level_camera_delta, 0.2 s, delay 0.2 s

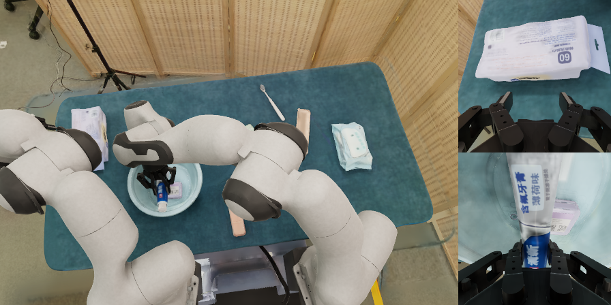R -255 1071 304, 10 83 -55, 98 0 18, 30. L -663 1045 496, 47 85 24, 18 18 -97, 68. Camera 1142, -2 92 38, 100 2 0

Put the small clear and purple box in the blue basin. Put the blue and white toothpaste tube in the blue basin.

R501501501500500500470 L501500502500499500500
